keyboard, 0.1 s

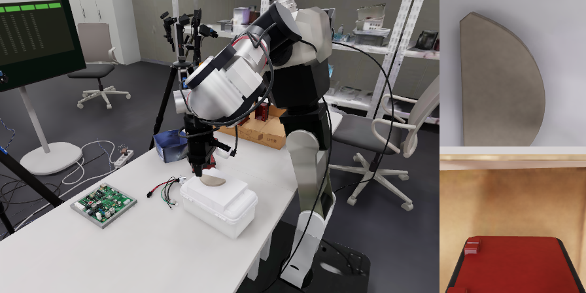R 257 629 1501, 6 99 9, 85 0 -53, 73. L -59 542 741, 6 100 -2, -33 0 -95, 67. Camera 745, 0 53 85, 100 0 0

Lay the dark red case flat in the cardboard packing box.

R> a4 r1 s7 i5 l3 x41
